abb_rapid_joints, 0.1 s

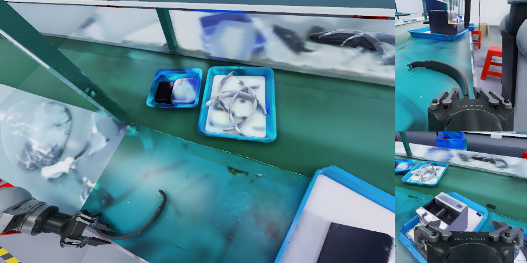R joints -144 48 111 121 55 -31 -48, 295 -471 273, 75 29 -59, 35 -94 -1, 102. L joints 105 -19 -23 -87 -44 -37 67, 218 268 23, 5 -93 -36, -100 -6 3, 29. Camera 434 -7 504, 35 26 -90, 34 -93 -14
T_ROB_R: MoveAbsJ [-143.6,48.4,111.0,121.0,54.6,-31.3,-48.3], vmax, fine, tool0;
T_ROB_R: g_MoveTo 101.8;
T_ROB_L: MoveAbsJ [104.8,-18.5,-23.3,-86.6,-44.3,-36.9,67.1], vmax, fine, tool0;
T_ROB_L: g_MoveTo 29.2;

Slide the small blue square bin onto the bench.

T_ROB_L: MoveAbsJ [112.2,-13.3,-29.3,-90.3,-46.8,-36.2,63.4], vmax, fine, tool0;
T_ROB_L: g_MoveTo 36.6;
